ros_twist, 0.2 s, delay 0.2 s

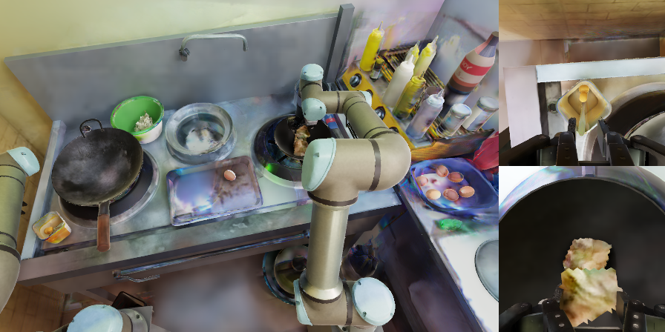R 694 -321 117, 1 0 -100, -7 100 0, 56. L 380 686 222, 0 0 -100, 100 3 0, 26. Camera -121 -46 1085, 56 -3 -83, -9 -100 -2

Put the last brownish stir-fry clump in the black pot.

right_twist: {linear: {x: 0.001, y: -0.002, z: -0.048}, angular: {x: 0.00, y: 0.00, z: 0.00}}
right_gripper: {position: 0.056}
left_twist: {linear: {x: 0.000, y: 0.000, z: 0.000}, angular: {x: 0.00, y: 0.00, z: 0.00}}
left_gripper: {position: 0.026}
